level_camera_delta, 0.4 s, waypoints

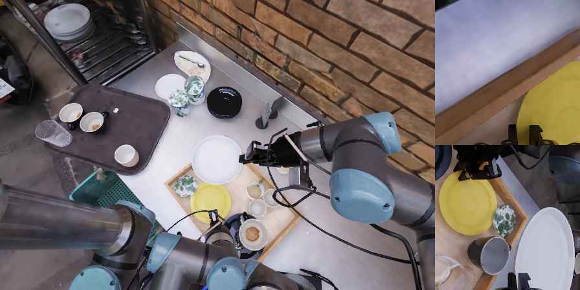R 77 529 186, -70 71 10, -70 -70 10, 5. L -5 739 34, -8 92 39, -19 -40 89, 16. Camera 766, 0 92 40, 100 0 0

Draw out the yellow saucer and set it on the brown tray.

R500500500500500500495 L500468493503508501484
